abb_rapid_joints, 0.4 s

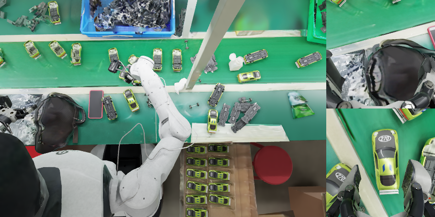R joints -33 -61 36 -67 -42 -38 56, 527 -124 68, 20 46 -87, 92 -39 0, 71. L joints 110 -80 -122 -132 51 -30 -60, 356 349 209, 79 -22 -58, -27 -96 0, 120. Camera 170 -316 1092, 15 0 -99, -2 -100 0
T_ROB_R: MoveAbsJ [-33.4,-60.9,35.8,-66.7,-41.8,-38.4,56.3], vmax, fine, tool0;
T_ROB_R: g_MoveTo 70.5;
T_ROB_L: MoveAbsJ [109.7,-79.6,-122.3,-132.4,51.0,-29.7,-59.8], vmax, fine, tool0;
T_ROB_L: g_MoveTo 120.2;

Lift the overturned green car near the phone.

T_ROB_R: MoveAbsJ [-45.8,-56.5,35.3,-97.2,-44.0,3.8,64.9], vmax, fine, tool0;
T_ROB_R: g_MoveTo 70.6;
